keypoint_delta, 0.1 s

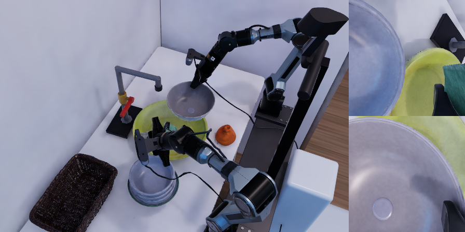R 79 968 944, -50 85 -17, 17 29 94, 6. L -78 954 655, -46 76 46, -24 -61 76, 29. Camera 1186, 0 78 63, 100 0 0

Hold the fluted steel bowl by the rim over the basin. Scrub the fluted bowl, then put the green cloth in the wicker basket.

R501505502501501506499498496 L462506495508533454497494497
